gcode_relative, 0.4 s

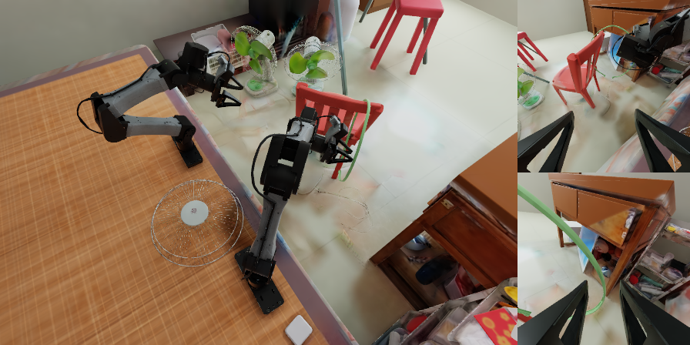R 448 -137 171, 68 -71 -20, -66 -70 25, 44. L 226 229 253, 76 -49 -43, -54 -84 1, 85. Camera -86 -451 874, 28 48 -83, 86 -50 0

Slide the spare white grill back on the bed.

T1 G91 G1 X-11.1 Y12.2 Z1.9 A0.4 B-0.1 C0.7 S44.6
